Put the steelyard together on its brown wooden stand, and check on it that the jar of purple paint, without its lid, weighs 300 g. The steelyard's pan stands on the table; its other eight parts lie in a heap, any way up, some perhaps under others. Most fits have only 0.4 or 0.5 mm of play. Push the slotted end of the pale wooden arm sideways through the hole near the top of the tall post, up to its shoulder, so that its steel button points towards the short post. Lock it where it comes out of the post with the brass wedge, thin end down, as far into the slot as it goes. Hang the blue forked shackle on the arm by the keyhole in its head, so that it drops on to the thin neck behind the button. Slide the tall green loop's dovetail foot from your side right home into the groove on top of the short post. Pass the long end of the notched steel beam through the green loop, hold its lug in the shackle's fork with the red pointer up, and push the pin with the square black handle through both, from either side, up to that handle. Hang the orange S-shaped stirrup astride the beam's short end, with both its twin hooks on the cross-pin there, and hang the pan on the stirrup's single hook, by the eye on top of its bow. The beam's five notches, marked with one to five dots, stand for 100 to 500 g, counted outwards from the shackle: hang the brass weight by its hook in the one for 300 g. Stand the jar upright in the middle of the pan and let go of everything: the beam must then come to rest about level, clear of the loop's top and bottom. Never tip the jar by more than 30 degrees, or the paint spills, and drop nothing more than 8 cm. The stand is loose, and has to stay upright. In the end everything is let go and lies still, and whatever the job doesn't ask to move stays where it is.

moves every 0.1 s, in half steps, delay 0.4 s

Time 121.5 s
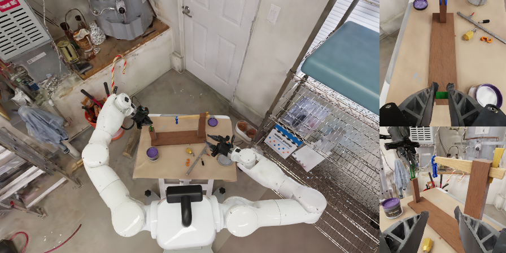C560 R528763382427531561564500576034e622714284 L446771407551586504508500400018e407707327

L500500500500500500511
hold
hold
hold
hold
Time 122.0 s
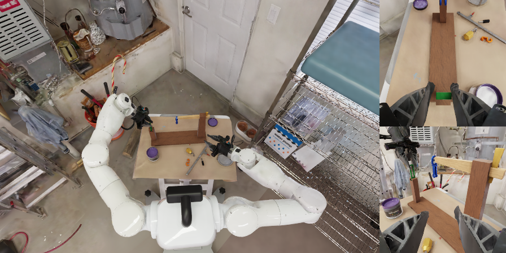C560 R528763382427531561564500576034e622714284 L446771407550586504508500400028e407707327

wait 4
R496512496500486494511 L486480499
R492526490503472486511 L474458499
R494534492503470482506 L470446497502494496500
R494538490501470482500 L470448491504490492500
R494536490501468480500 L489468475509484484500
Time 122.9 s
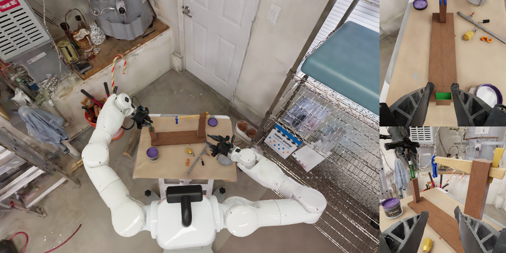C560 R527763382426531560563499578036e622713285 L446770407550586504508500400029e406707327

R494536490503468480500 L508486468513476477500
R492534490503468482500 L516502457511476475500
R492536490501468482500 L520502455511476475500
R494534492503468482500 L520506455511476475500
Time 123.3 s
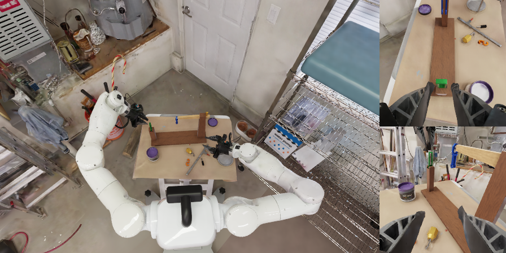C560 R525769379419540542543491590044e620709292 L441761405554584509514502401029e401705322

R494534492503468482500e476494549 L518506455511476475500
R494534492503468482500e474498547 L520506455511476475500
R490532492503468482500 L520506455511476475500
R490532492503468482500 L520506453511476477500
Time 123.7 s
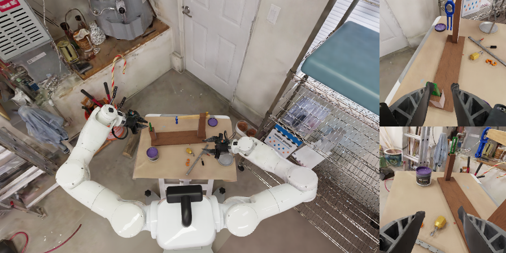C560 R524776376417550523518486597044e616704303 L443760399564571528534507406029e388709304

R492534490503468482500 L518506453511476477500
R492534490501468482500 L520508453511476475500
R492532490501466482500 L518510455511474475500
R492532492503466482500 L518510455509474474500
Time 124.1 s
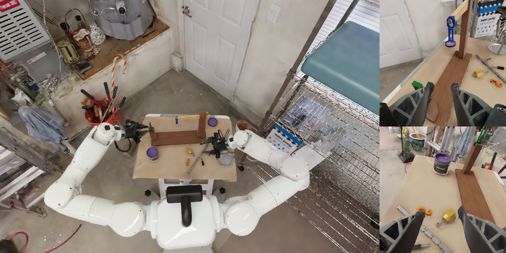C560 R522783374421561504492483598044e610702313 L445761391568556547553507415029e381715287

R492534492503468482500 L520508453509476474500
R490534490503468482500 L514508469505488486500
R490532490503468482500e458512536 L509508484
R490532490503468482500e456514534
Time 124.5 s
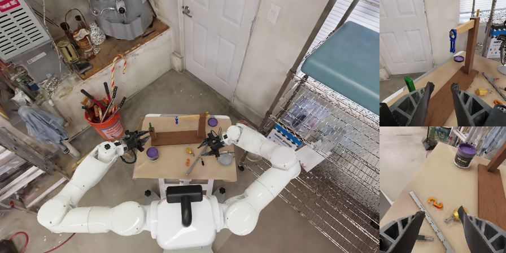C560 R521790371430571487466484593044e601700323 L448761384565538565569504428029e379718272

R488532491503468484500
R488530491501470484500
R492526492501476486500
R494520494502480490500
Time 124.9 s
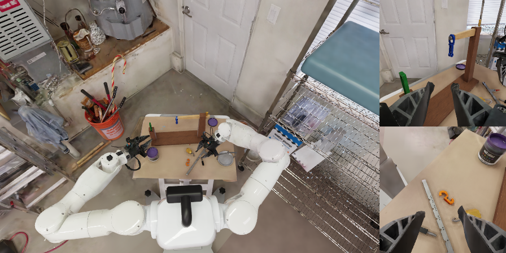C560 R519797369446580473443489582044e592701331 L450762379563530572575500434029e379719265

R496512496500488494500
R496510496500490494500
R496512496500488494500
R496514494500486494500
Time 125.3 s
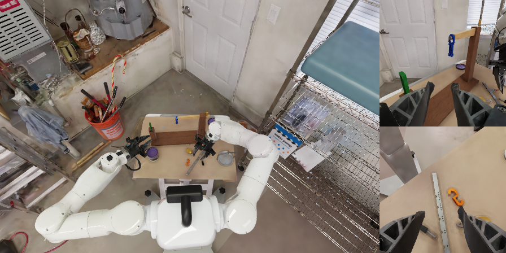C560 R518802367461585465427495568044e582702337 L450762379563530571575500434029e379719265

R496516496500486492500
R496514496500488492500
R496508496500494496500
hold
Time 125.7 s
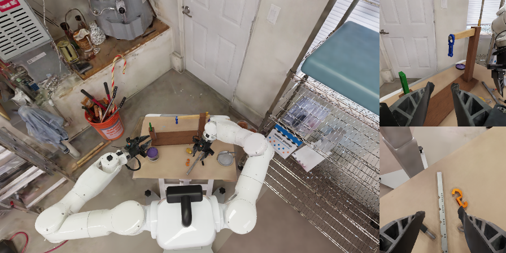C560 R517804366468587462421498562044e578703339 L450762379563530571575500434029e379719265

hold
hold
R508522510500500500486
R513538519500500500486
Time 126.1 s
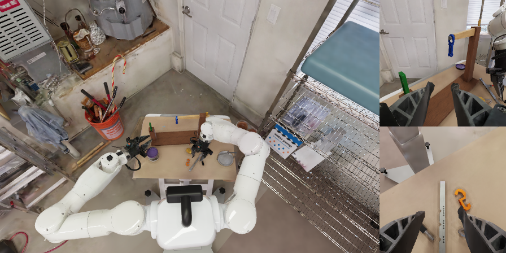C560 R517806366474588461417501556044e574703341 L450762379563530571575500434029e379719265

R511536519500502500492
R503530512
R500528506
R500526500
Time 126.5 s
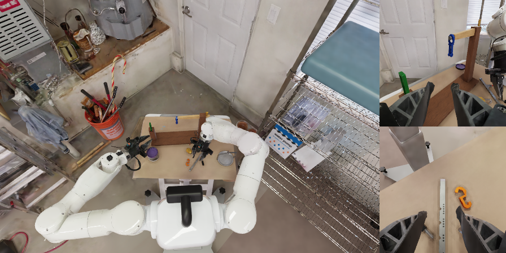C560 R518809367474588461417501556036e574705341 L450762379563530571575500434029e379719265

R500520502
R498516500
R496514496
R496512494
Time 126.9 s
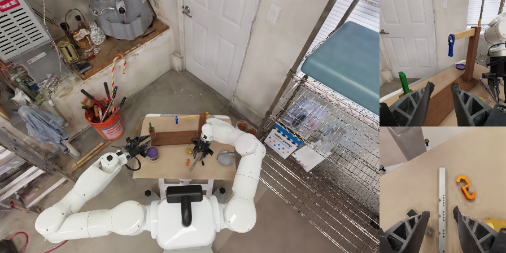C560 R519815369474588461418501557031e572710343 L450762379563530571575500434029e379719265

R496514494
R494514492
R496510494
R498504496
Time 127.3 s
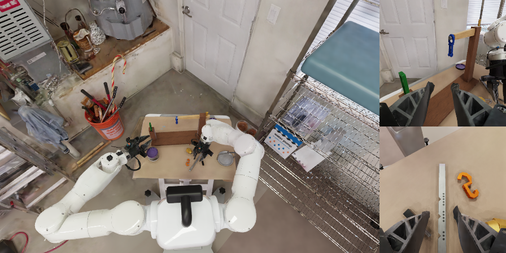C560 R519818369474588461418500557031e571712343 L450762379563530571575500434029e379719265

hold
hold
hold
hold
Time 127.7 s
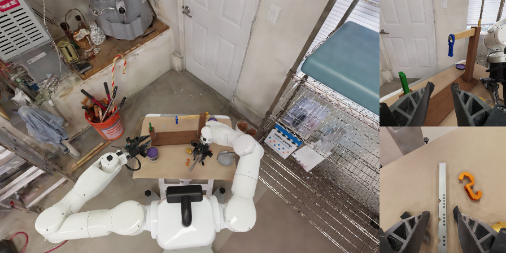C560 R518820368474588461418500557031e571713343 L450762379563530571575500434029e379719265

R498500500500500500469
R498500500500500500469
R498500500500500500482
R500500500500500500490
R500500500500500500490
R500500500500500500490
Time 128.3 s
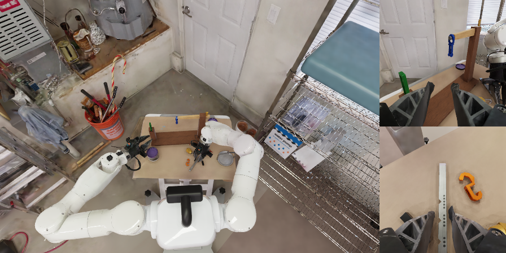C560 R518820368474588461418500557014e571713343 L450762379563530571575500434029e379719265

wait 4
R500476500 L510498492516504505505
R500452500 L519496483530508509505
R494434504496510502490 L525502475531510512500
R488430503490520502490 L525502477531510512500
R486440501486528501490 L525500477531510512500
R484450503484532501490 L525502477531510512500
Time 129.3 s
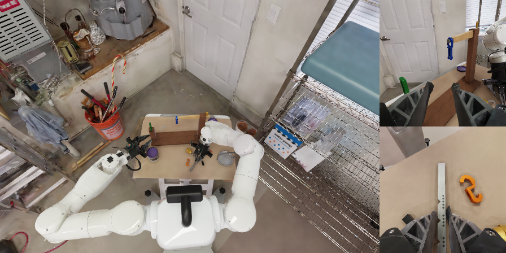C560 R518818367474588461417501556011e571711343 L451761379564526573574508433032e379719265

R484456501482534501490 L527500479531510512500
R482456503482534501490 L527502479531510512500
R484456503482532501490 L525500477531510512500
R482456501480532501490e520502493 L523502479531510514500
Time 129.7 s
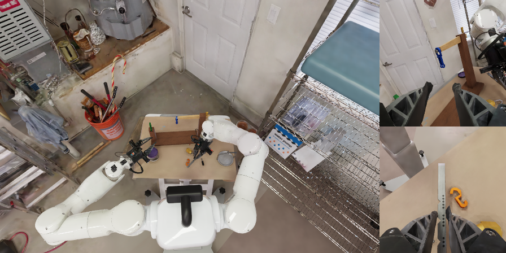C560 R515806367467585458427506569011e574706341 L456760374567513573567532433034e379719264

R482456501478532501490e520502491 L523502481531510514500
R480458499478532501490 L523502481531510512500
R482460501478532501490 L523502481531510512500
R484456501478530501490 L523504481533510514500
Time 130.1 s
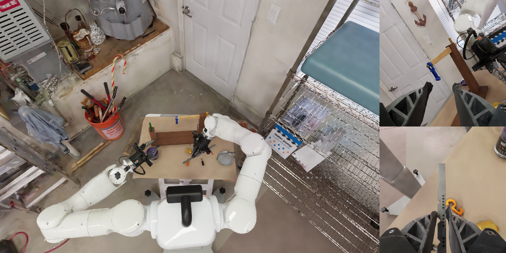C560 R512798367457579455446517582011e577705340 L461759370571501570558554440034e379719267

R484456501476530501490 L523502481533510514500
R482456501476530501490 L521502481531510512500
R484458499476528501490 L521502481531510512500
R482456501476528501490 L521504483533510514500
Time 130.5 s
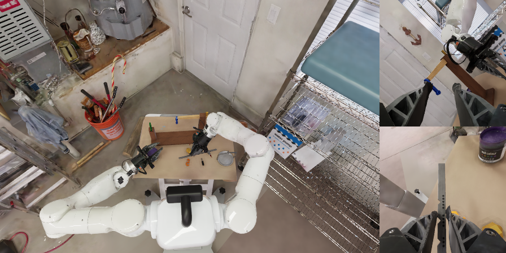C560 R508790366447571454466532589011e580705339 L466757366577491564548573452034e379720271

R482456501474528501490 L523502483533508514500
R484456501474526501490 L523502483533508514500
R484458501474526503490 L523500483533510514500
R482458501472526503490 L521500485533510514500
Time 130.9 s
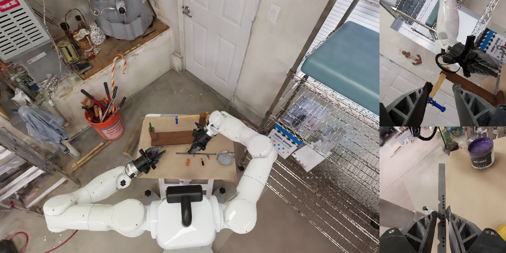C560 R504782366437563454486549586011e583704337 L471757362582483554538587469034e379721276

R484458501472524503490 L523498485533508514500e503514512
R484456501472524505490 L523498483533508514500e504514510
R484456501472524505490 L531494487533510512500
R484458501470524505490 L540492492533510512500
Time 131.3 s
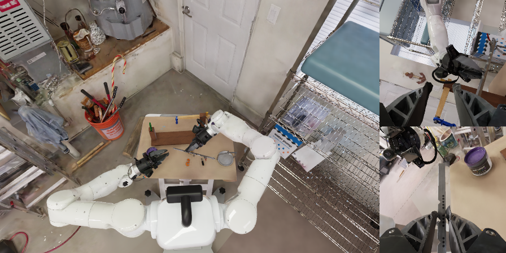C560 R500774366428553456502565576011e586703336 L475756357588479543528596490034e380722281

R482456501470522507490e523508487 L546490502522506507500
R484458501472520507490 L544488510510502502500
R490472500484514505490 L530492507
R492476500484512503490 L512494503
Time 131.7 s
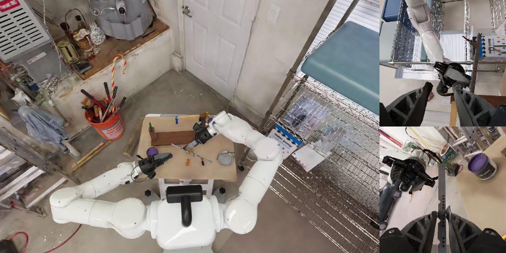C560 R497766365420542459512580558011e589704334 L481755354592478532519598512034e380724284

R490472500480514505490 L502498504
R490470502482514505490e504480494 L502498504
R496482502492508504490e498476498
R498488502494506500490
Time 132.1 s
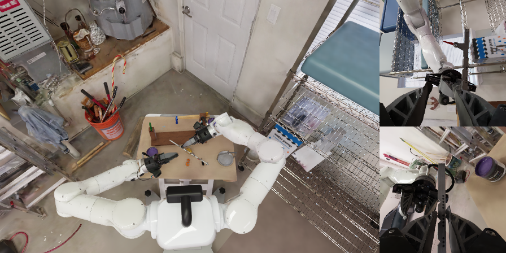C560 R494760365413533463516589542011e592704332 L488754354593478529517597519034e382725289

R494484500490506502490
R494480500490508504490
R496482502490508504490
R496482500488508503490e496478498
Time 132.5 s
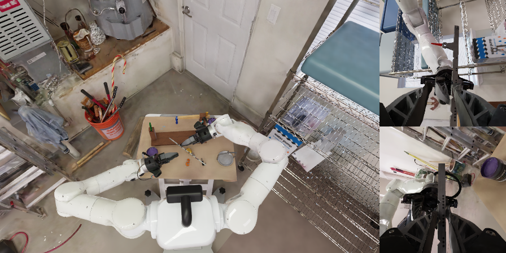C560 R492756366410528466517594531011e593702331 L488754354593478528517597519034e382725290

R496486502492506502490e492474500
R498494500
R500496502
R500496502
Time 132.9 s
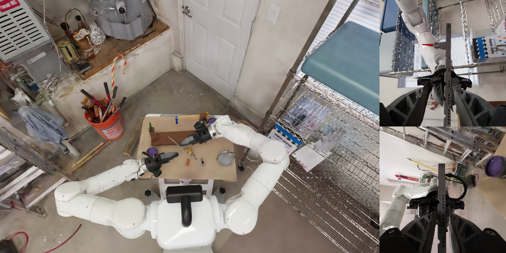C560 R491753365408523469517596522011e593701330 L488754355593478529517597519034e382725290

R500496502
R500496502
R500496502
hold
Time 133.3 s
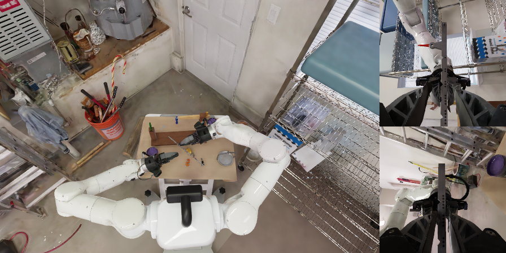C560 R491752365407523470517597519011e593698330 L488754355593478529517597519034e382725290

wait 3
L520494503
L538492508500498500500
L540488502
L532490502
L526492501500500498500
L524492501
L520496501
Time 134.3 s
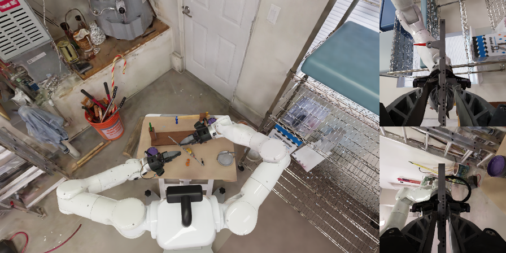C560 R491752365407523470517597519011e593698330 L493753356593479530516597519034e383726293

L512498499
L510498498
L512498501
L516496501
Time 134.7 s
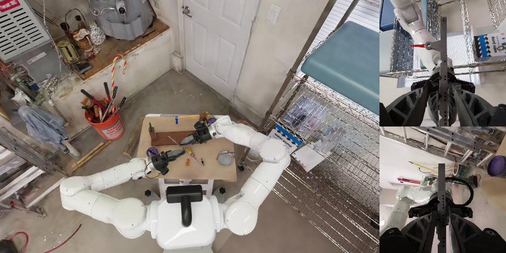C560 R491752365407523470517597519011e593698330 L498752357593478530517597520034e384727296

L516496501
L510498498
L504500498
hold
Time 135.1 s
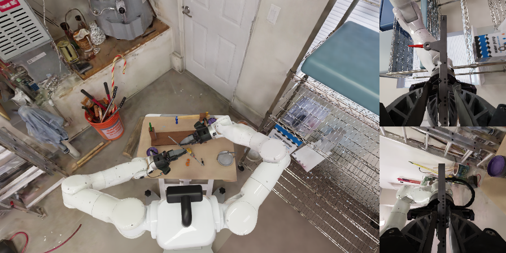C560 R491752365407523470517597519011e593698330 L500751358593478530517597520034e385727298

hold
hold
L500500498500498500466
L500500498500498500466
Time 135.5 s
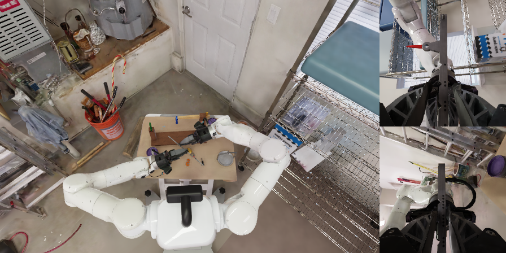C560 R491752365407523470517597519011e593698330 L501751358593478530517597520034e386727299

L500500496500500500480
L500500498500500500490
L500500498500500500490
L500500498500500500490
hold
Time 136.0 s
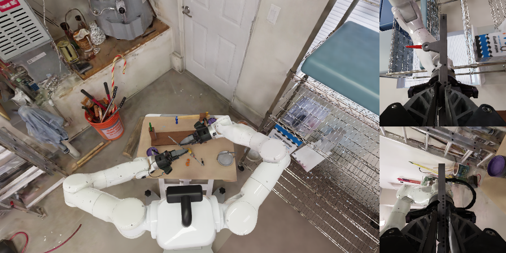C560 R491752365407522470517597519011e593698330 L502751358593478530517597520011e386728299

hold
hold
hold
R500500500500502500518
R500500500500502500518
R500500500500500500514
R500504498
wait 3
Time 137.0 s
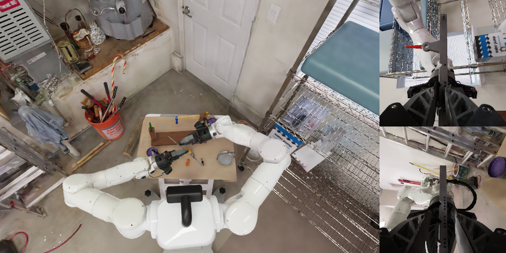C560 R491751366407522471517597519026e593698330 L501751358593478530517597520011e385728299

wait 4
R522494505 L487518515494486502490
R541490512 L475536529490470504490
R555486525 L470548537486464503490
R555486523 L472546539486464503490
R553498519504504494518e511480485 L472544547488466503490
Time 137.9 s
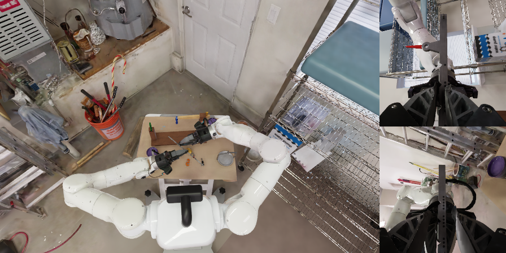C560 R491751365407522470517597519027e593698330 L501751359592478532516597520011e385728299

R551510515509508488518e513470479 L474542551488468503490
R538510508506506490510 L484530537492480502490
R524520497509508486500 L484526541494480502490
R518536493513510481500 L477530557492474502490
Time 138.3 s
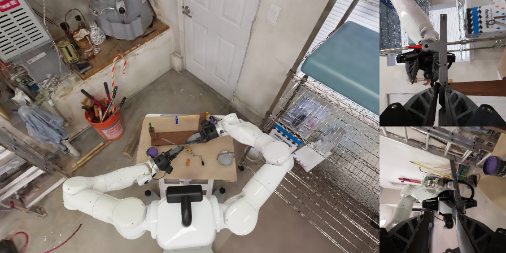C560 R501750368407523470518597519031e596698327 L495760367581484556509598515011e385730297

R514528491511508483500e507468478 L480530551492478502490
R512528491509508484500e503466482 L482528551492480504490
R514532491511508481500 L479530561492476504490
R515534489511508481500 L479528567494476502490e519530519
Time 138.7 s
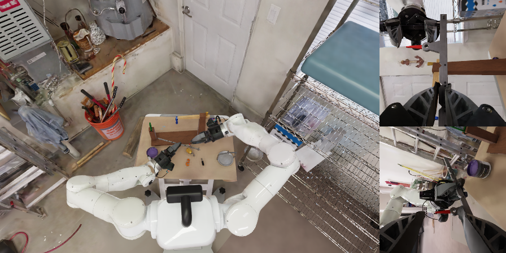C560 R508754369409534477529593524044e599693323 L490766377570489571505599510011e387732299

R514532491513510483500 L481528567494478502490e521530517
R515534489513510481500 L479526569494478502490
R515532489511508483500 L481520563494482502490
R515536489513510479500 L485516559496488502490
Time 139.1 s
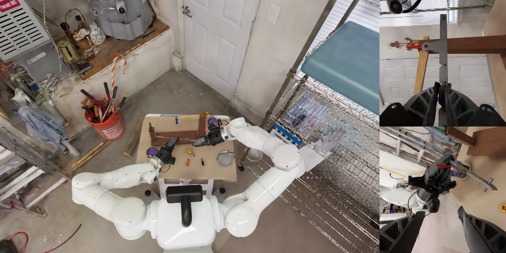C560 R511761368414548486543586529044e600688319 L486772388557495582502600505011e390736304

R521546489517514475500 L487508561498492502490
R519548483517512473500 L489502560
R519550481515512473500 L489496556
R519550483517512473500 L492498534
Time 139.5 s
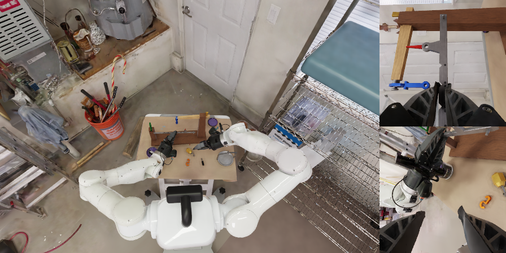C560 R514769367421561497557575533044e603685314 L483777400546499589500600501011e394740308

R519550481517512473500 L495496514
R519550481515512471500 L500498504
R519550481515514471500e493502512 L500498504
R519552481515512473500e489508523 L500498502
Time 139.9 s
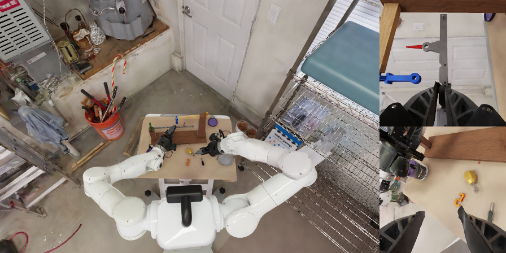C560 R519780365436576513575557535044e604683310 L481778410544500590500600500011e397741312

R515552479515512473500 L500498502
R507532484509506484500 L500496502
R503528482507504486500
R512530495511508483500
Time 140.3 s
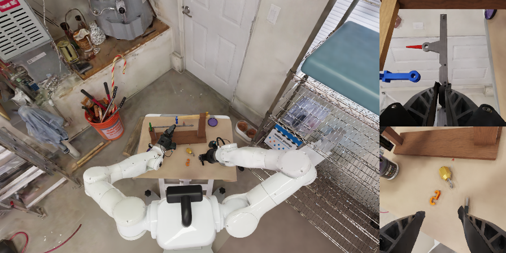C560 R524791363456585530588534532044e603681311 L481778411543500590499600500011e397741312

R509534484509506482500
R502518490504502492500
R500514490504502494500e491514518
R506514496506504492500
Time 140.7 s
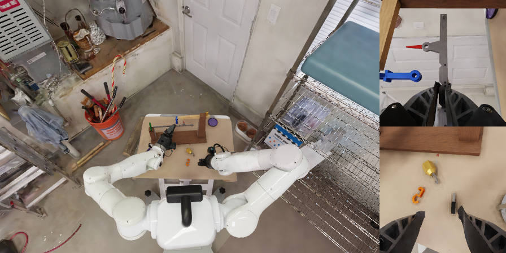C560 R527798361471587540594518528044e598682318 L481777412543500590500600500011e397741312

R502518490504504492500
R502514496504502492500
R502514494504502492500
R504512496504502492500
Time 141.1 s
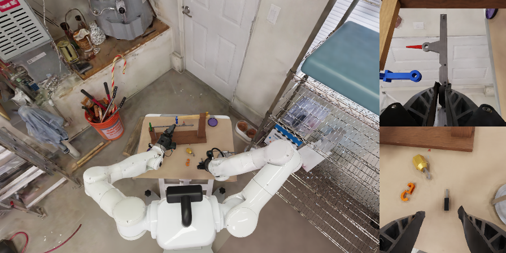C560 R529802360480587545596509526044e594684323 L481777412543500590500600500011e397741312

R502512494504502494500
R500508498
R498504496
hold
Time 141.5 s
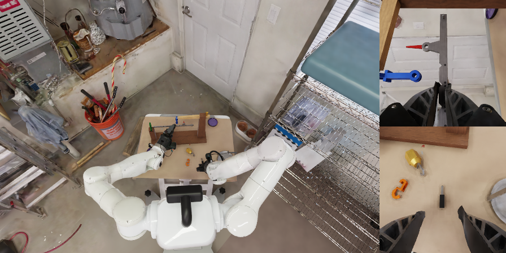C560 R530805359486587548597502523044e590686328 L481777412543500590500600500011e397741312

hold
hold
R496522508500500500486
R493540514500500500486
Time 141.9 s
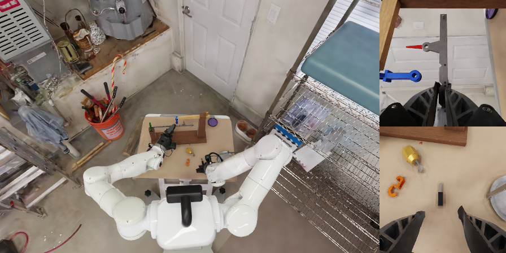C560 R530807358488586550597500523044e587688330 L481777412543500590500600500011e397741312

R495538514500500500491
R497528514
R497524516
R497522514
R498516510
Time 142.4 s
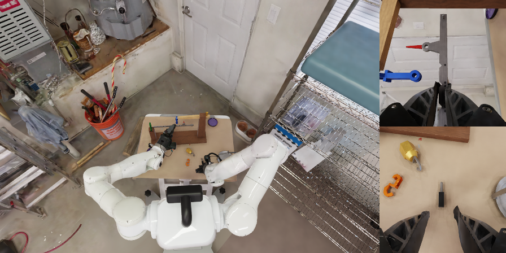C560 R530812359489586549597500523032e585691333 L481777412543500590500600500011e397741312

R498514508
R496512510
R496512510
R498512510
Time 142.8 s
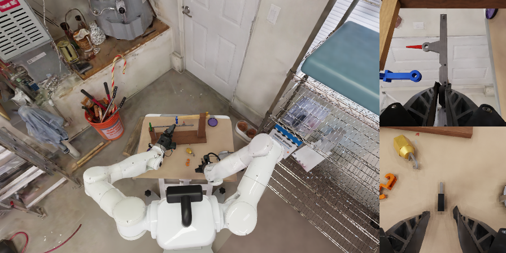C560 R529816362489586549597500523031e583695335 L481777412543500590500600500011e397741312

R498512510
R498508508
R500502504e506508498
hold
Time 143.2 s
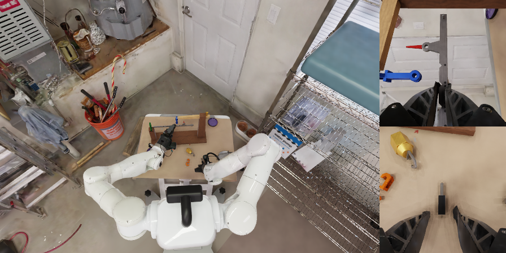C560 R529819363489586549597500523031e582697336 L481777412543500590500600500011e397741312

hold
hold
hold
R500500502500502500470
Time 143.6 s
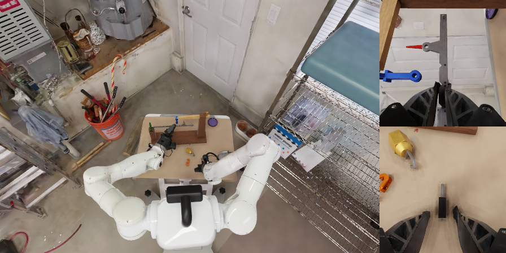C560 R529820364488586550597500523031e582699337 L481777412543500590500600500011e397741312

R500500502500502500470
R500500502500500500483
R500500500500500500492
R500500500500500500492
